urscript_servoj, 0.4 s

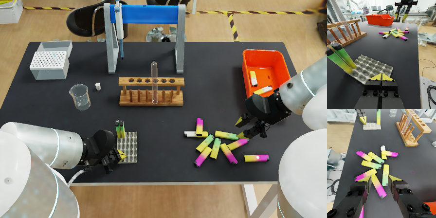R joints -107 75 -51 118 -33 67 -16, 611 -246 75, 5 54 -84, 100 -9 0, 42. L joints 80 76 68 117 61 96 -11, 550 138 20, 31 -64 -71, -90 -43 -1, 0. Camera 66 24 859, 63 -2 -78, -2 -100 1
servoj([-1.8739, 1.3005, -0.8853, 2.0516, -0.5684, 1.1738, -0.2813]) # right
rq_move(130) # right
servoj([1.3930, 1.3264, 1.1888, 2.0379, 1.0595, 1.6740, -0.1949]) # left
rq_move(255) # left

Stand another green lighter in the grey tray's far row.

servoj([-1.7145, 1.3417, -0.9246, 2.0345, -0.2536, 1.1878, -0.5639]) # right
